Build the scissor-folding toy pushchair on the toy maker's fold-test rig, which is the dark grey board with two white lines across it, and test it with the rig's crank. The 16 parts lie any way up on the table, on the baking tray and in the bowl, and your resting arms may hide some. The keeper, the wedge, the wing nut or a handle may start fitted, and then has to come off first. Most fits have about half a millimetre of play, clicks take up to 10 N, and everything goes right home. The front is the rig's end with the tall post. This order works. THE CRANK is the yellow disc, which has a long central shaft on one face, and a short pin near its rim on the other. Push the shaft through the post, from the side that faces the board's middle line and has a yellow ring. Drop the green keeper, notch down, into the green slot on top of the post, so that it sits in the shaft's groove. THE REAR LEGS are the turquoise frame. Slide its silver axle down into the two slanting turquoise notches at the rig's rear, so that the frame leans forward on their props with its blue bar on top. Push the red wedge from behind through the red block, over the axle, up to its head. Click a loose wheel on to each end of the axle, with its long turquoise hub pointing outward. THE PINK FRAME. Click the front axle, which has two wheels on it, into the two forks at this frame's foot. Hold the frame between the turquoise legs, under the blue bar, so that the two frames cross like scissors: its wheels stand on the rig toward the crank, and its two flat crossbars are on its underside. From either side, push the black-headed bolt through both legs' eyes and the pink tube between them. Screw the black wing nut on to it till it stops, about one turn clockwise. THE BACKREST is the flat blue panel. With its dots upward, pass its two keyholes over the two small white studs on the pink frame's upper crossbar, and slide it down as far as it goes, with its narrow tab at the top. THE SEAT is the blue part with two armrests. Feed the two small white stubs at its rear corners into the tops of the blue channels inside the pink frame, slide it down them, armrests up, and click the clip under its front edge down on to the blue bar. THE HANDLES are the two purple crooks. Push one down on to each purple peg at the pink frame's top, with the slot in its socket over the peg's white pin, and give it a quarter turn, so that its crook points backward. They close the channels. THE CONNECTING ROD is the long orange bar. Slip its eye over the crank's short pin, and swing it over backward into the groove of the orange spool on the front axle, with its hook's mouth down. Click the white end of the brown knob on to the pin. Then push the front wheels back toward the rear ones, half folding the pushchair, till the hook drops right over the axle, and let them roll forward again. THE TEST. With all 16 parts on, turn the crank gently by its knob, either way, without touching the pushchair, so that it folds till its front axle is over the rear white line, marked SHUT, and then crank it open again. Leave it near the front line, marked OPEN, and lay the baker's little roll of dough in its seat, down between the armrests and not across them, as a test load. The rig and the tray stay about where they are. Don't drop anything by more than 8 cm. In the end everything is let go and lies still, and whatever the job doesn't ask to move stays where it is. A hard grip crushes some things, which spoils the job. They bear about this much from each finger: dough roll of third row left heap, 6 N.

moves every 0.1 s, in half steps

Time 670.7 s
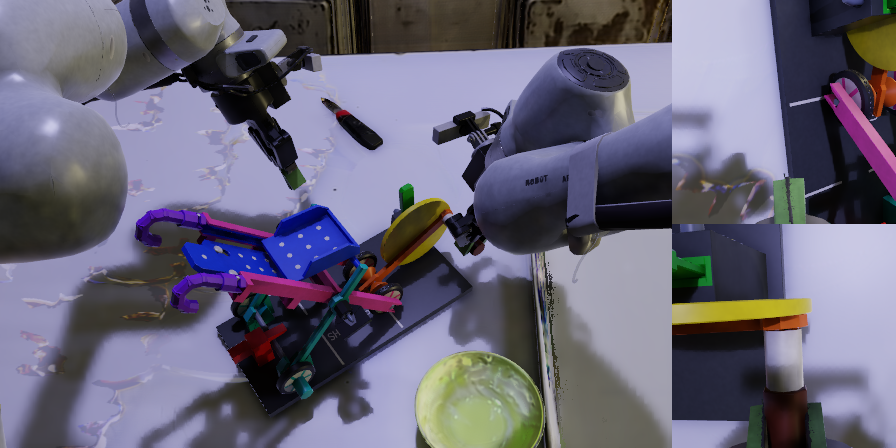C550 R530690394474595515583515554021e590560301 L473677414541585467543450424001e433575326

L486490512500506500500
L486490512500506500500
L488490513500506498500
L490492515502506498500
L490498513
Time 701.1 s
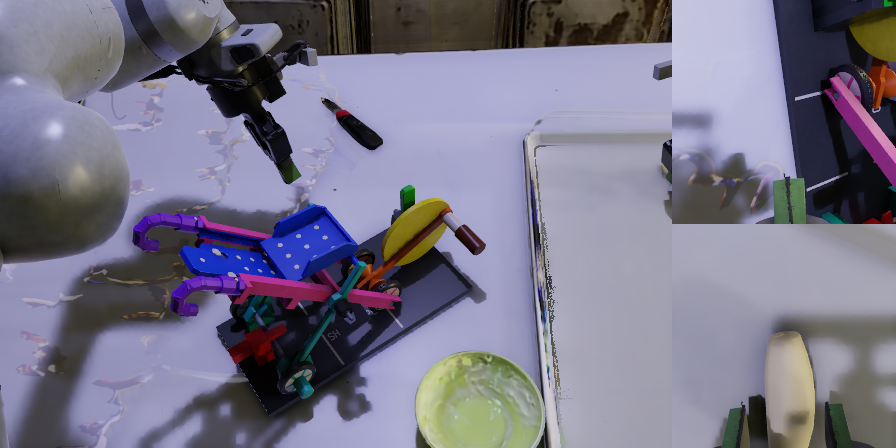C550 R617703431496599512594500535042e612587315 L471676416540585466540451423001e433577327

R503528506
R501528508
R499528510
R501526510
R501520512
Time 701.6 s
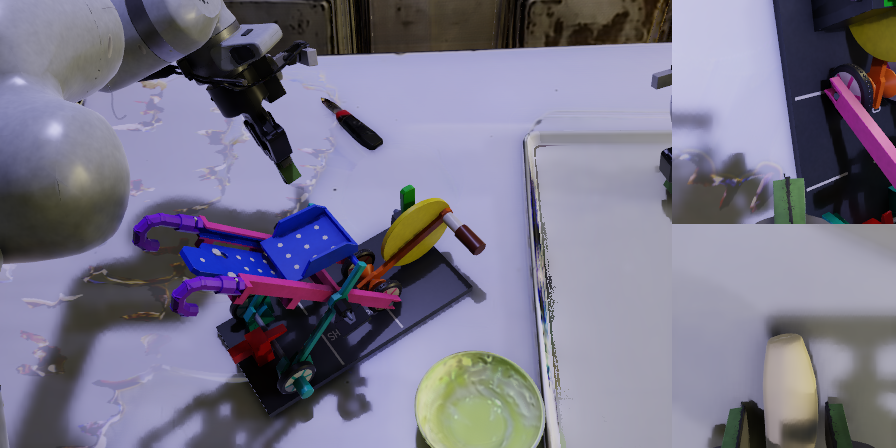C550 R617706430495599512594500535042e612588316 L471676416540585466540451423001e433577327

R503514512
R503510512
R503506512
R503506512
R503506512
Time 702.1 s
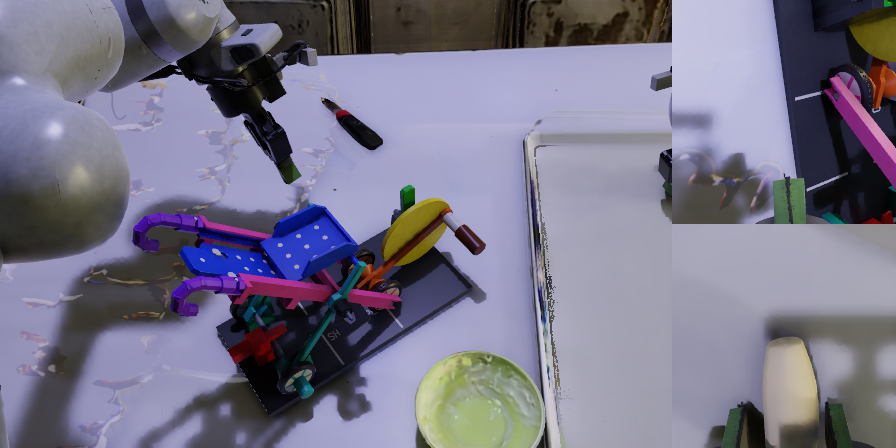C550 R617707430495599512594500535042e612589316 L471676416540585466540451423001e433577327

R503506510
R501506508
R502504504
hold
hold
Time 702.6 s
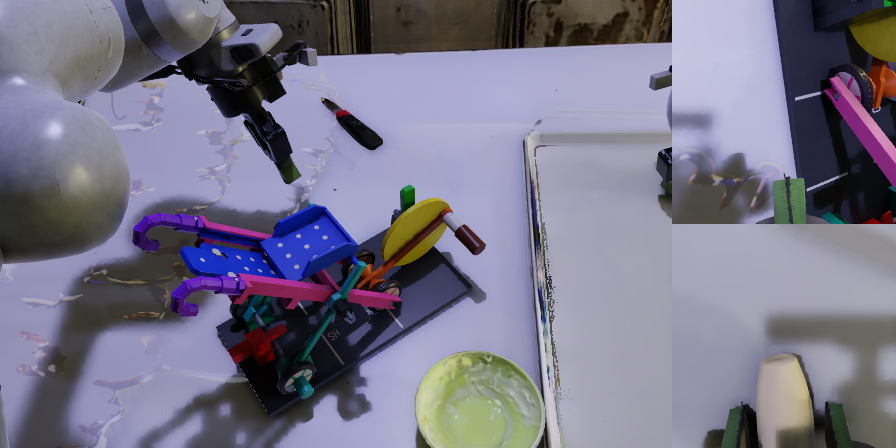C550 R617708432495599513594500534042e612591317 L471676416540585466540451423001e433577327

R502496496
R501496494
R501496494
R501498494
R501498494
R501496494
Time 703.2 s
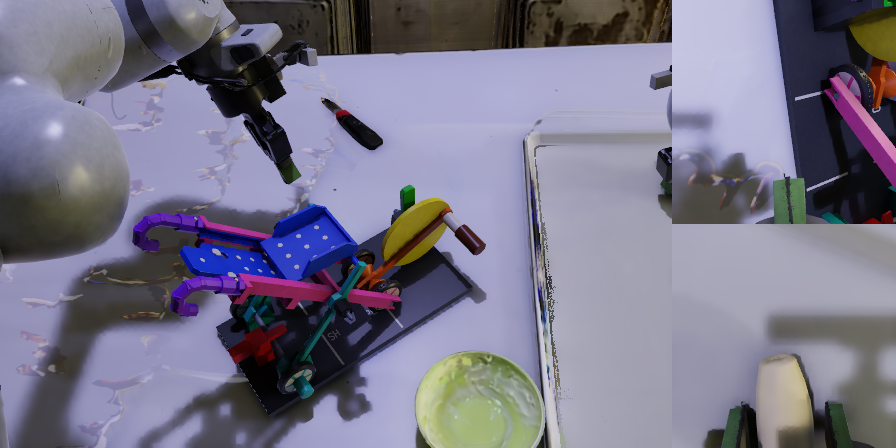C550 R617708432495599513594500534042e612591317 L471676416540585466540451423001e433577327

R500496496
R502496496
R502496496
R502496496
R500496498
R500498498
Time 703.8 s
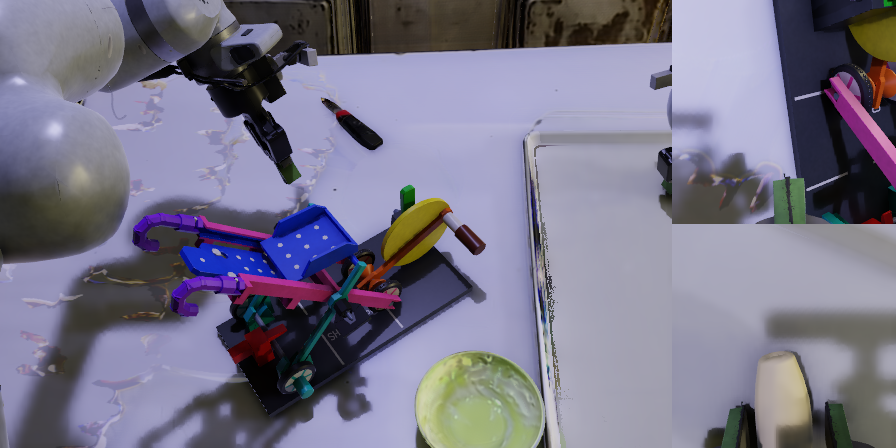C550 R618708432496599512594500534042e612591317 L471676416540585466540451423001e433577327

hold
hold
hold
hold
R498500498500500500480
R498500498500500500480
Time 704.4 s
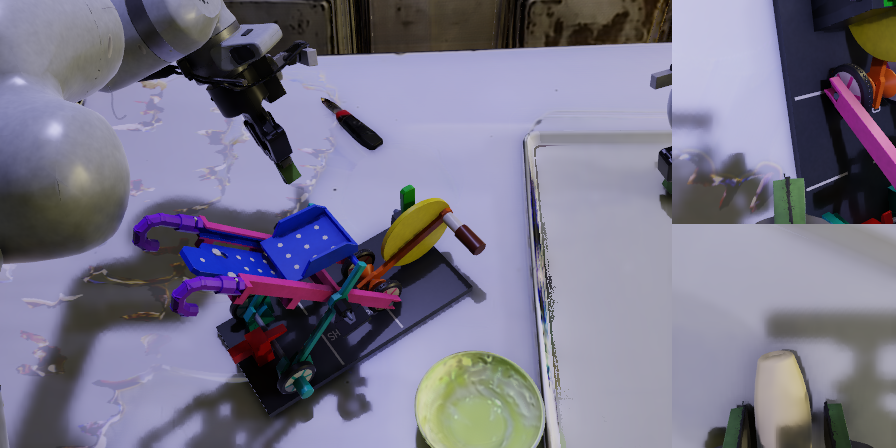C550 R618708432496599512594500534032e612591317 L471676416540585466540451423001e433577327

R498500498500500500481
hold
hold
hold
hold
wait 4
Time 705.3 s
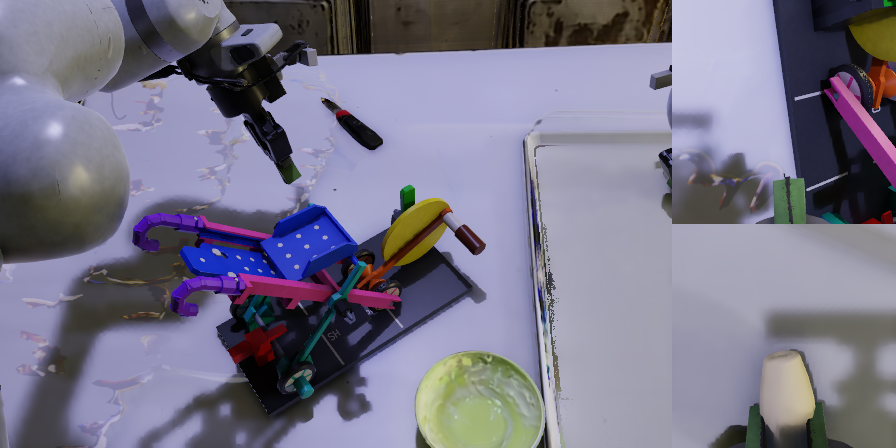C550 R618708432496599512594500534022e612591317 L471676416540585466540451423001e433577327

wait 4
R502490500
R502480500
R502470500
R502464500
R500472498
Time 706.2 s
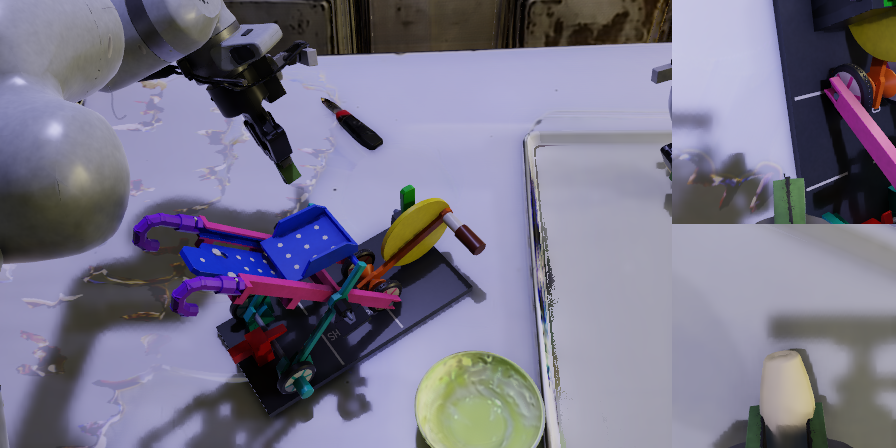C550 R618704432497599513594499534022e611589316 L471676416540585466540451423001e433577327

R500484496
R498494496
R498498496
R498500496
hold
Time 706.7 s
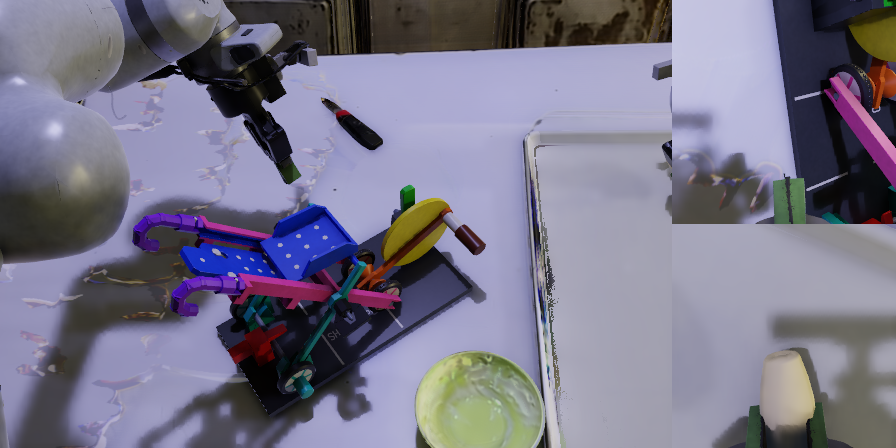C550 R618703432497599513594498534022e611588316 L471676416540585466540451423001e433577327

hold
hold
hold
hold
hold
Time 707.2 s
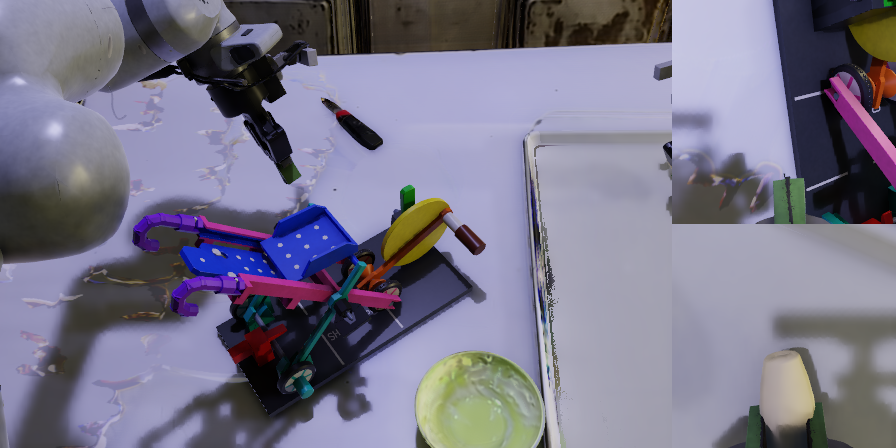C550 R618703431497599512594499534022e611588316 L471676416540585466540451423001e433577327

hold
hold
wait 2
R482480496500504502500
R469460490500508502500
R450436480498514500500
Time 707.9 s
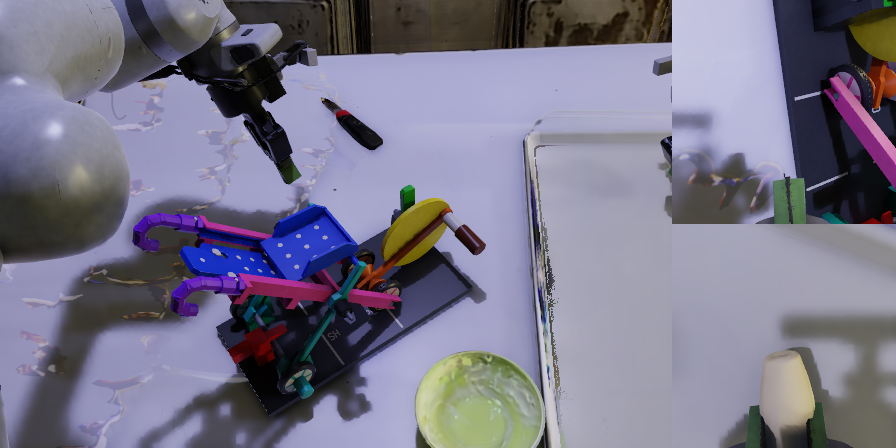C550 R616700432495599513595501532022e611586315 L471676416540585466540451423001e433577327

R439420471498516500500
R428414461496520498500
R425412455496520498500
R419418450496524498500
R417422450498524498500
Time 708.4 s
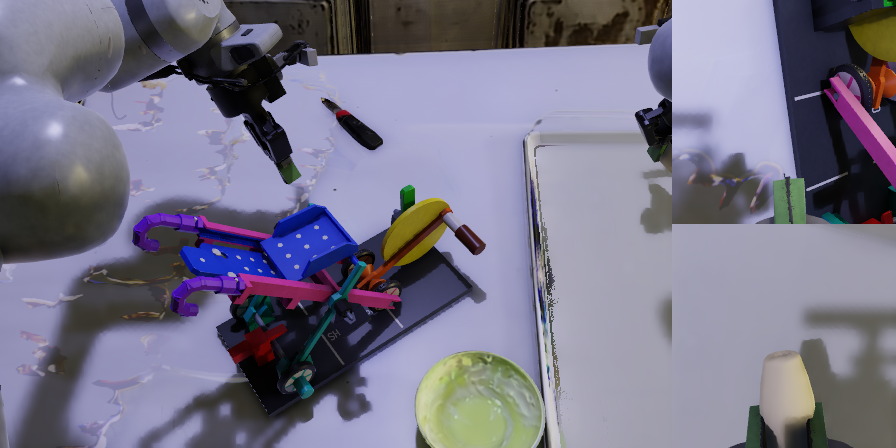C550 R602684427496599512598502520022e605574309 L471676416540585466540451423001e433577327

R412428447498526498500
R408432447498528498500
R402436444498530498500
R400438446498532498500
R398438446498532498500
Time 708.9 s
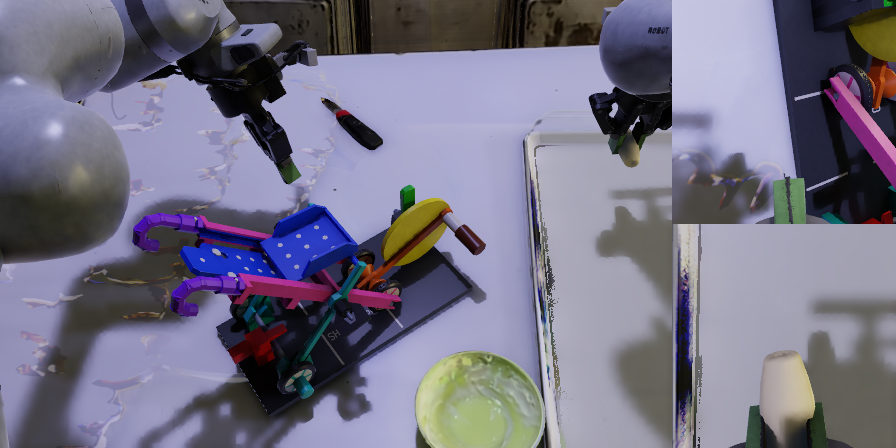C550 R585673420497599511600502505022e597563303 L471676416540585466540451423001e433577327

R398440446498532498500
R397440448498534498500
R397440450498534498500
R397438450500534500500
R397438452500532500500
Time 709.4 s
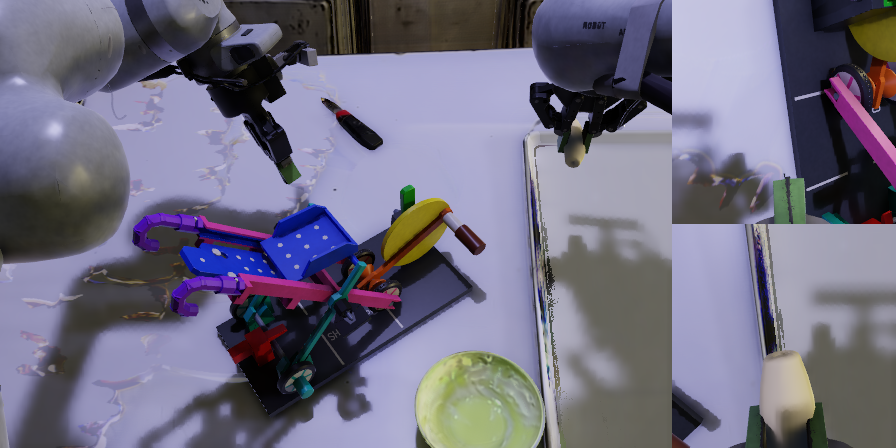C550 R562661410500600508598502482022e587555294 L471676416540585466540451423001e433577327

R397440454500532500500
R397444454500534500500
R395450455500534500500
R395454455500534500500
R392462457500534500500
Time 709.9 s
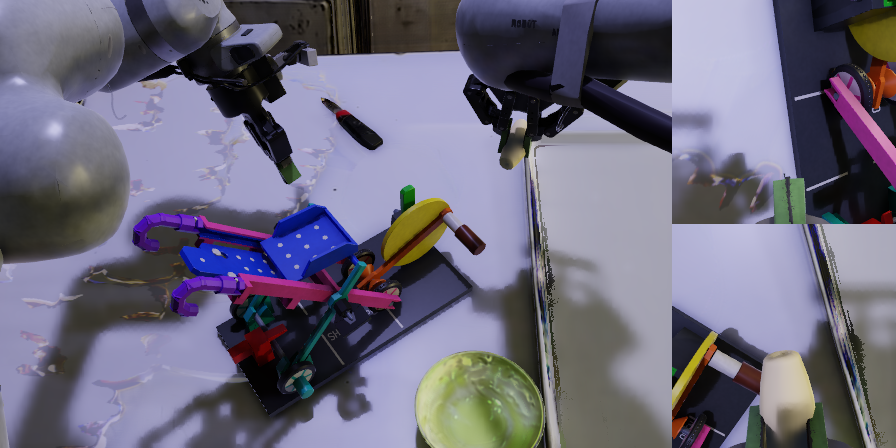C550 R541651401501600507593501463022e581551288 L471676416540585466540451423001e433577327

R392466457500534500500
R392472461502534500500
R390478463502534500500
R389482465502534500500
R391488469500534500500
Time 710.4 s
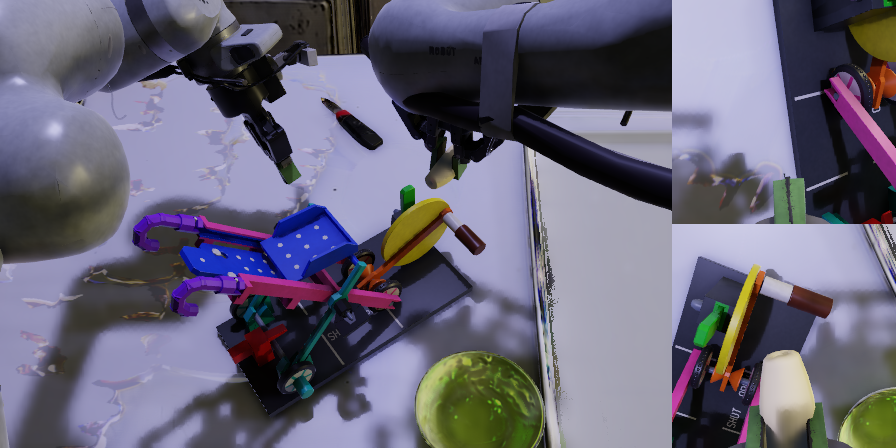C550 R520648390502600505583501444022e575550286 L471676416540585466540451423001e433577327

R392492473500532500500
R392496477502532500500
R387504483502532500500
R385510484502532500500
R383516488500532500500
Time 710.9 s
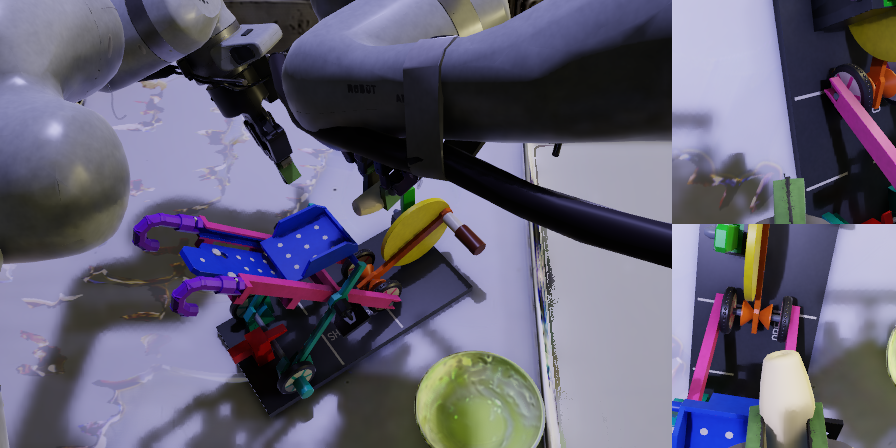C550 R500648379502600503570500428022e570551285 L471676416540585466540451423001e433577327

R384518490500532500500
R388518495502530498500
R390518497502530498500
R420512509502520498500
R451508520504512498500
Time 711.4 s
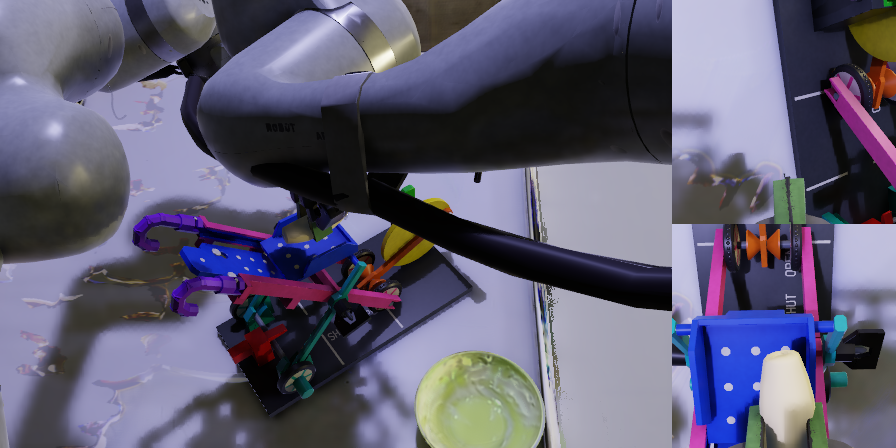C550 R483650372502600500557499418022e564554289 L471676416540585466540451423001e433577327

R478504532504506498500
R492504537506504497500
R494502536506504497500
R494504534506502497500
R493504525
